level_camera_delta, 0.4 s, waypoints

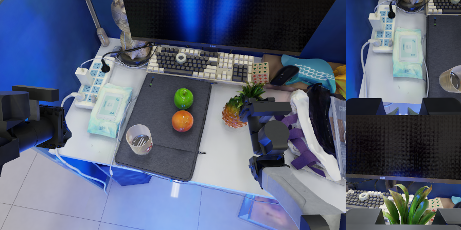R 223 598 390, -3 -6 100, 100 1 3, 21. L -308 556 243, 10 76 64, 99 -1 -15, 14. Camera 763, -2 88 48, 100 2 0

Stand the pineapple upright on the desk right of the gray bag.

R496514497500497499479 L500500500500500500499
